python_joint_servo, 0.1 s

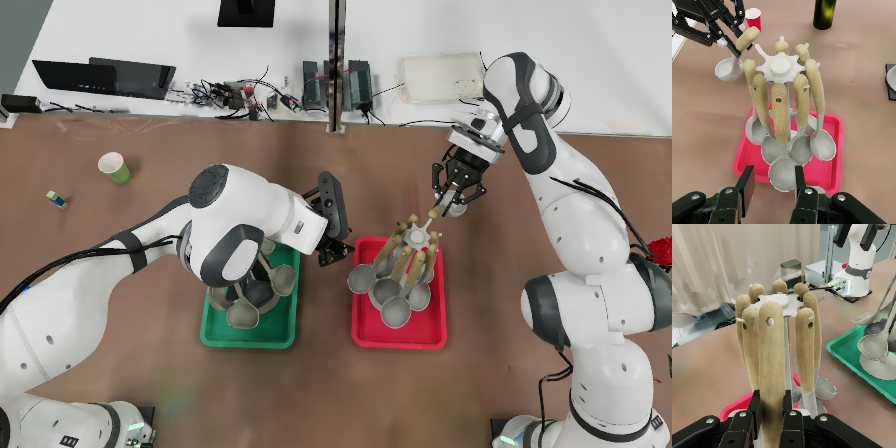R joints 33 35 -34 -70 53 54 -135, 482 -250 380, -70 44 -56, 55 83 -4, 21. L joints -12 -6 -42 -113 -27 139 43, 368 -37 447, 13 -58 -81, -98 -18 -2, 37. Camera 25 -16 1267, 42 0 -91, 4 -100 2
right.servo_j([0.571, 0.607, -0.595, -1.228, 0.919, 0.937, -2.363])
right.gripper.move(0.021)
left.servo_j([-0.211, -0.111, -0.728, -1.974, -0.479, 2.426, 0.746])
left.gripper.move(0.037)

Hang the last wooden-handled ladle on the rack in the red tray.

right.servo_j([0.597, 0.591, -0.599, -1.276, 0.904, 0.967, -2.379])
right.gripper.move(0.000)
